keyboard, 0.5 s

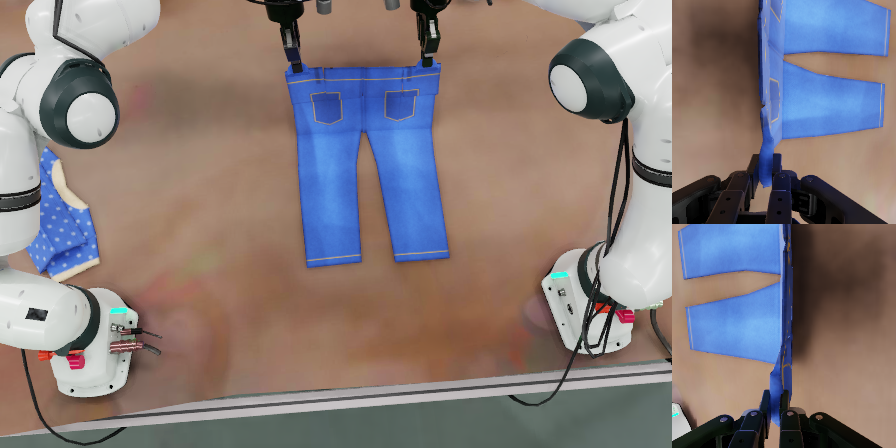R 190 1050 663, 8 85 -52, -7 52 85, 12. L -92 1041 647, 12 89 -44, 7 -45 -89, 12. Camera 1202, -1 96 27, 100 1 0

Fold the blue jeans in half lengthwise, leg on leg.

R> a4 f61 w43 e2 j5 x11 L> a5 f56 w44 i3 q2 l9 x12
